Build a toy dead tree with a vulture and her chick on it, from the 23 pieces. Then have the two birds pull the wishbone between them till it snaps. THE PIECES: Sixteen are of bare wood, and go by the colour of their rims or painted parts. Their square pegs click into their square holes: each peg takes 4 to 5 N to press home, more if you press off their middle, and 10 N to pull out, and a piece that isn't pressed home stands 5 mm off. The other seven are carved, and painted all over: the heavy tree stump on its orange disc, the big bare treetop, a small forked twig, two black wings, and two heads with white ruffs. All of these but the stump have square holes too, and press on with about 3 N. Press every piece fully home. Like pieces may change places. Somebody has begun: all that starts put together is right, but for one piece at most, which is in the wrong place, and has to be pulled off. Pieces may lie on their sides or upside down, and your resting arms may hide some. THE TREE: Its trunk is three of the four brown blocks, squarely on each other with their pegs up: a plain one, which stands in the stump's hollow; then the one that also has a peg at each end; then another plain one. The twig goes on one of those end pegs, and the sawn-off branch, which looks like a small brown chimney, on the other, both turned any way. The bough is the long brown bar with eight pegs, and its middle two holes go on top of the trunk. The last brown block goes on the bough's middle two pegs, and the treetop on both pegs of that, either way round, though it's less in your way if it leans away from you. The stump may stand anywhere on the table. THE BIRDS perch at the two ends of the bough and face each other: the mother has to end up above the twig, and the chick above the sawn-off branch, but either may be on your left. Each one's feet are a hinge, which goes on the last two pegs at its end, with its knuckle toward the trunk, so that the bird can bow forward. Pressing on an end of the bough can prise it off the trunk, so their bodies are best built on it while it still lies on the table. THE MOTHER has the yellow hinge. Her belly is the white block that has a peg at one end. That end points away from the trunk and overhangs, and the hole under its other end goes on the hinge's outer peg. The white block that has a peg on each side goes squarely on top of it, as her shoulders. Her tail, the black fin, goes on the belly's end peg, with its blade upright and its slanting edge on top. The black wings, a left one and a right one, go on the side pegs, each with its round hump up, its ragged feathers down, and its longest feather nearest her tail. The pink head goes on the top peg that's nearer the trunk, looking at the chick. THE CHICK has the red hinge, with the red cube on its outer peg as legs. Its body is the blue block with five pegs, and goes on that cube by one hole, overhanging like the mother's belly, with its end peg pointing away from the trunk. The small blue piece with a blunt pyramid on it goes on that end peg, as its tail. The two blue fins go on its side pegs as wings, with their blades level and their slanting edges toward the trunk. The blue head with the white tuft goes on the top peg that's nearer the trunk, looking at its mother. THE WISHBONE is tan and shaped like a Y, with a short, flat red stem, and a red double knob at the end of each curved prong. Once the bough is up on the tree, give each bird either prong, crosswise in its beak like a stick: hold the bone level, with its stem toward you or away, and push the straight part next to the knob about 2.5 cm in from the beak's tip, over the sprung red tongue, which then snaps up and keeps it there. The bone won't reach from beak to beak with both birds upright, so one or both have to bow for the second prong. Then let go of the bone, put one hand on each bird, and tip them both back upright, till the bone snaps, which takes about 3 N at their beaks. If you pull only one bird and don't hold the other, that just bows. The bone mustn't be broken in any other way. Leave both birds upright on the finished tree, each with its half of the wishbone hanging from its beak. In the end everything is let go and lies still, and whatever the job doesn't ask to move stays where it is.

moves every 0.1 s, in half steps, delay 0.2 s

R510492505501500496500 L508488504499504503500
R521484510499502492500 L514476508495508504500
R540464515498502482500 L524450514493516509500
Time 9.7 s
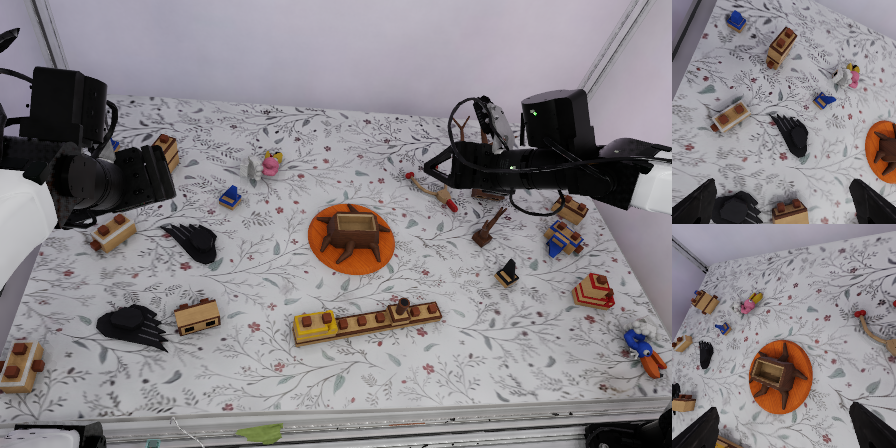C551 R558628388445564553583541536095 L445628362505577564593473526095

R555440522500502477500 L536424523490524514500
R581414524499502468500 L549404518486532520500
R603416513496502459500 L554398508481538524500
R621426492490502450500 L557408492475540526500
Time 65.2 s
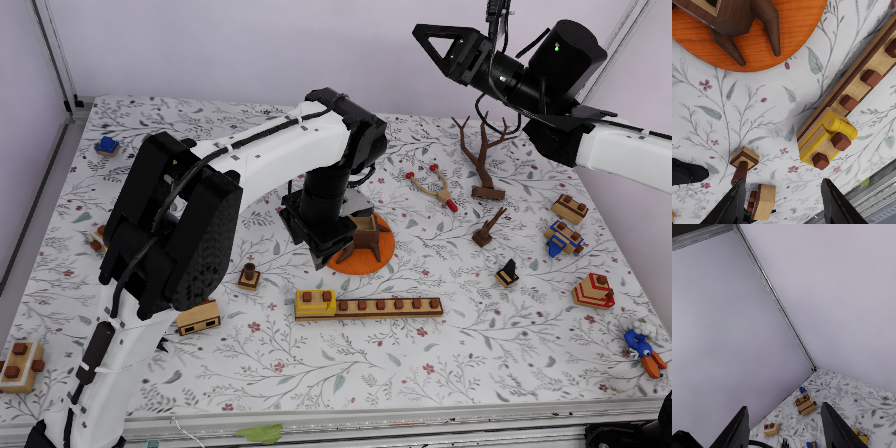C551 R536581407411486544532550581053 L507652357497600493562496422054

L438454499494438496500
L438466493493438498500
L436480489491438499500
L438488489491438499500
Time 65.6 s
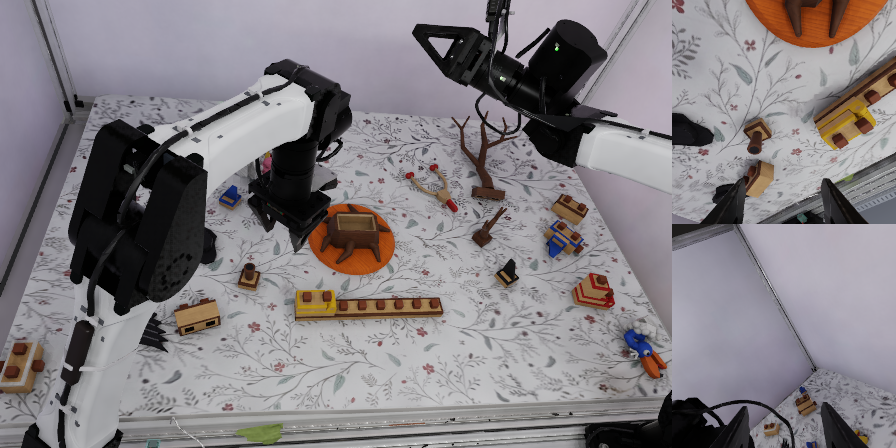C551 R536581407411486544532550581053 L497647360500600490581494442054

L440494488491438499500
L443498491493438498500
L446508492496440499500
L448514491497440499500
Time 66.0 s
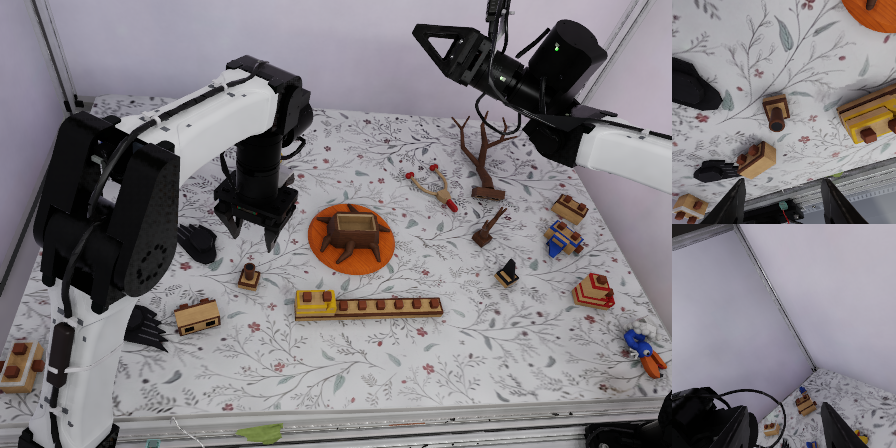C551 R536581407411486544532550581053 L486649358500599483594494466054

L449520489497440499500
L452522490499438498500
L455524487500438500500
L459524487500442500500
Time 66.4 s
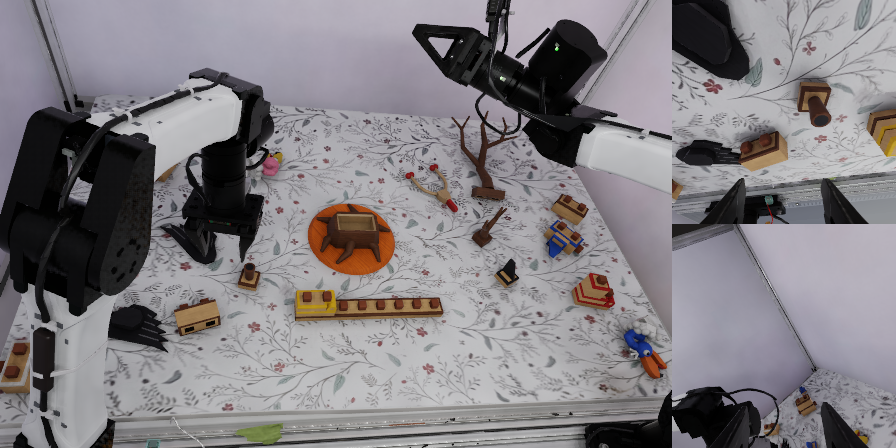C551 R536581407411486544532550581053 L475655354502597477600496493054

L475512496504454499500
L483508500504460499500
L487506500506466498500
L487506494504468499500
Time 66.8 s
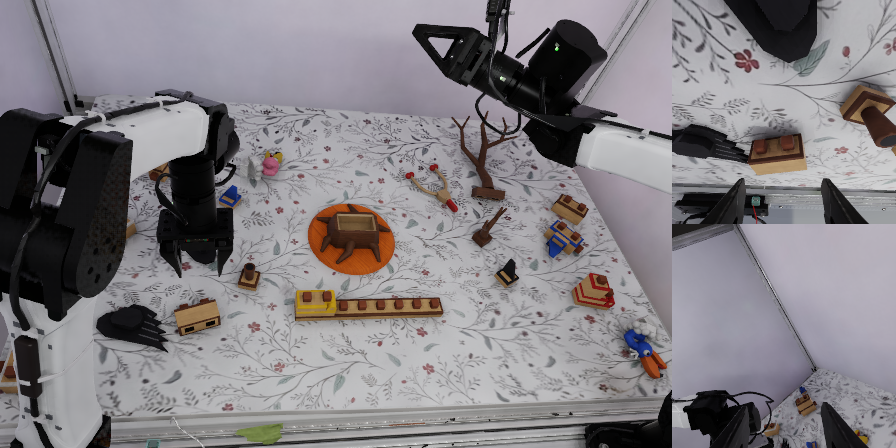C551 R536581407411486544532550581053 L467661350505596474599499516054

L486504497504470499500
L492502503506476498500
L499502504506480498500
L501502504506484498500
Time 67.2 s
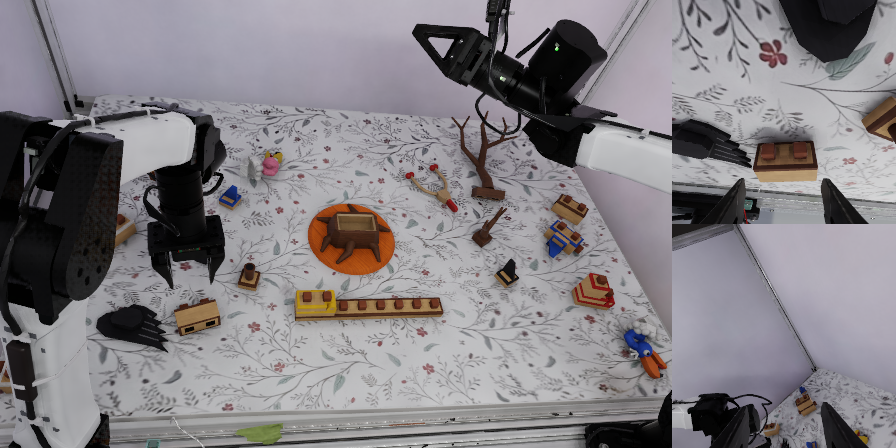C551 R536581407411486544532550581053 L464664348507596474596501528054

L503502503505486496500
L501502504505486496500
L502498506505488496500
L503492509506488498500
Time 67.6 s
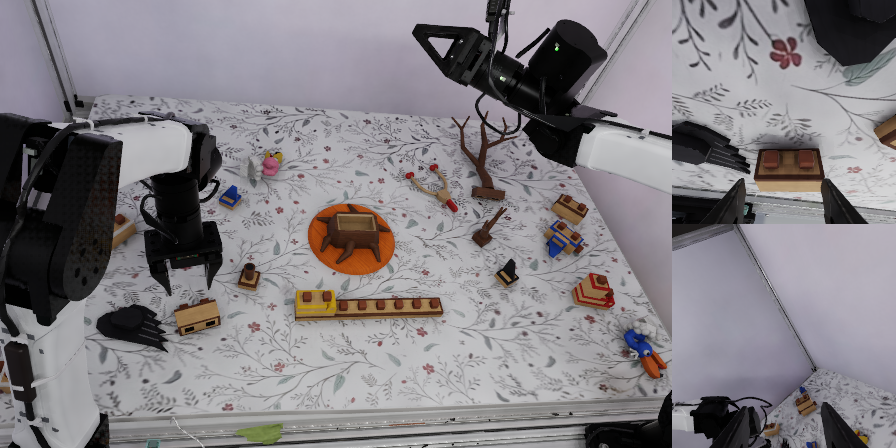C551 R536581407411486544532550581053 L464667346508596473595501531054

L504488511506490498500
L505486509506490498500
L505486509505492496500
L505486507505492496500
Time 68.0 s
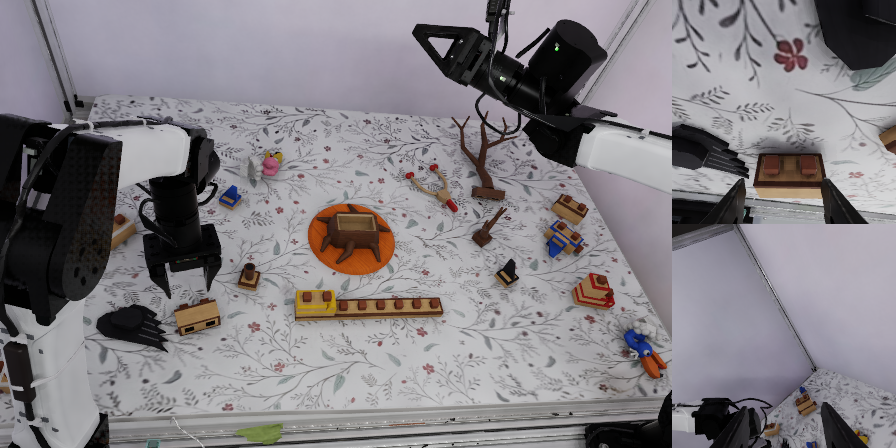C551 R536581407411486544532550581053 L463668346508596474594501533054

L505486507503494497500
L502490506504494499500
L501494504
L499496504
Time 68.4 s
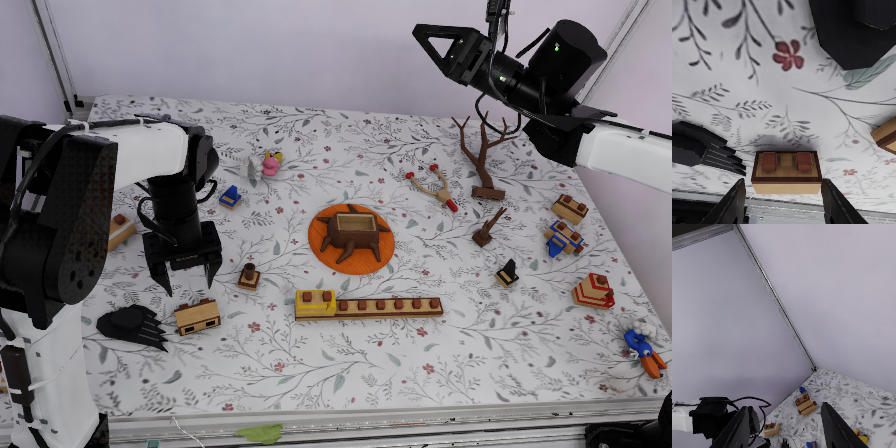C551 R536581407411486544532550581053 L464667347510597476593499536054

hold
hold
hold
hold
